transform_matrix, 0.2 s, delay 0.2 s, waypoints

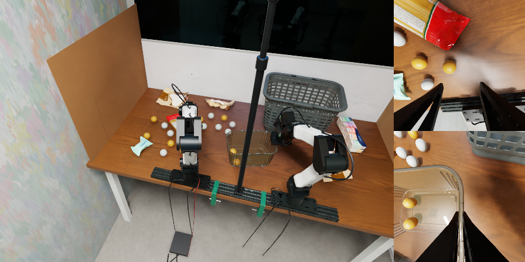R 282 -136 122, 47 25 -85, 27 -95 -13, 7. L 178 302 108, 11 7 -99, -29 -95 -10, 60. Camera -691 41 1022, 71 18 -68, 25 -97 0
right matrix: 0.840 0.273 0.470 0.282 0.169 -0.953 0.250 -0.136 0.516 -0.131 -0.847 0.122; gripper: 0.007
left matrix: 0.951 -0.288 0.108 0.178 -0.296 -0.953 0.070 0.302 0.083 -0.098 -0.992 0.108; gripper: 0.060

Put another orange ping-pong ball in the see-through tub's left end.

right matrix: 0.849 0.264 0.458 0.280 0.168 -0.956 0.239 -0.137 0.502 -0.126 -0.856 0.119; gripper: 0.000
left matrix: 0.946 -0.305 0.108 0.180 -0.313 -0.947 0.070 0.320 0.081 -0.101 -0.992 0.096
